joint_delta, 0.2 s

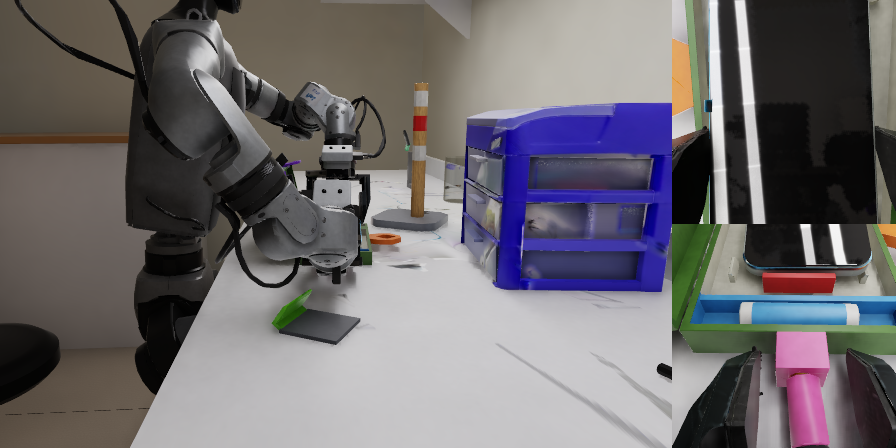R joints -15 -66 54 16 43 -40 48, 177 -135 14, 15 89 -42, 99 -17 0, 39. L joints -68 41 -62 -33 -20 77 -51, 205 5 45, -5 -36 -93, -99 17 -1, 73. Camera 85 -795 208, 14 97 -21, 99 -14 0

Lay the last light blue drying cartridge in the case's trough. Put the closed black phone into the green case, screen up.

R499500501500500501500461 L506499496498498504502459
